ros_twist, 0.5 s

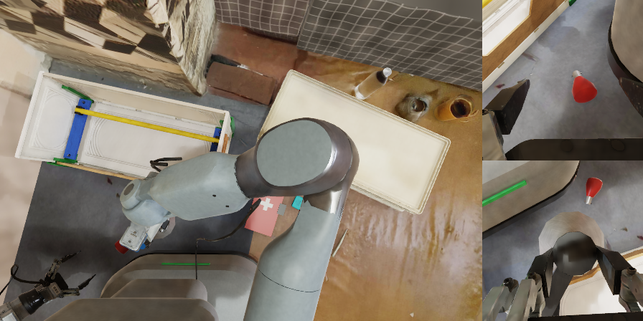R 183 80 318, -28 27 -92, 45 88 13, 46. L 32 347 192, 48 -63 -61, -86 -46 -20, 96. Camera 303 -199 1137, 9 2 -100, 0 -100 -2

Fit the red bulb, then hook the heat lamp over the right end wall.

right_twist: {linear: {x: -0.001, y: 0.000, z: 0.000}, angular: {x: 0.00, y: 0.00, z: 0.00}}
right_gripper: {position: 0.000}
left_twist: {linear: {x: -0.019, y: -0.001, z: -0.112}, angular: {x: 0.10, y: 0.29, z: 0.32}}
left_gripper: {position: 0.096}
